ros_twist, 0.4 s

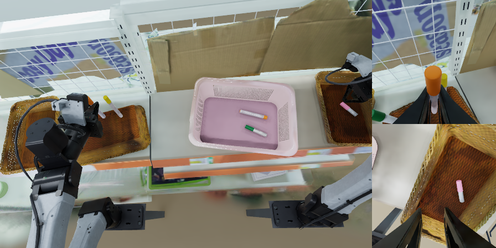R 336 -467 133, 7 11 -99, 38 -92 -8, 33. L 302 318 223, 94 -10 -33, -13 -99 -9, 13. Camera 10 11 760, 38 6 -92, -2 -100 -7

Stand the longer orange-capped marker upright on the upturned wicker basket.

right_twist: {linear: {x: 0.000, y: -0.114, z: -0.022}, angular: {x: -0.13, y: 0.06, z: 0.29}}
right_gripper: {position: 0.034}
left_twist: {linear: {x: 0.035, y: 0.064, z: -0.078}, angular: {x: -0.12, y: 0.09, z: 0.30}}
left_gripper: {position: 0.000}
